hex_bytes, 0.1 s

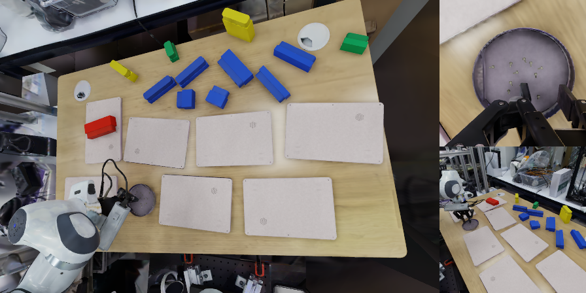R -521 665 -121, 3 100 -2, -52 -1 -85, 37. Camera 700, -28 95 11, 96 28 0

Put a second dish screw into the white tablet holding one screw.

800800800800800800934
